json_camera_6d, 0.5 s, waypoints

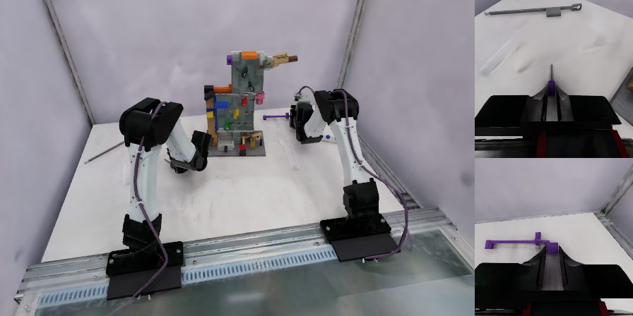R 272 -188 1338, 3 -55 83, 100 -1 -5, 25. L -240 21 1092, -67 -13 73, 70 -45 55, 15. Camera 727, 0 -77 -63
{"right": {"position": [0.272, -0.188, 1.338], "rotation": [-0.038, -0.834, -0.551, 0.999, -0.014, -0.047], "gripper": 0.025}, "left": {"position": [-0.240, 0.021, 1.092], "rotation": [-0.259, -0.881, -0.396, 0.699, -0.454, 0.553], "gripper": 0.015}}

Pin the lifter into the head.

{"right": {"position": [0.276, -0.260, 1.289], "rotation": [-0.040, -0.769, -0.639, 0.999, -0.017, -0.042], "gripper": 0.000}, "left": {"position": [-0.240, 0.020, 1.092], "rotation": [-0.259, -0.881, -0.396, 0.699, -0.455, 0.552], "gripper": 0.000}}
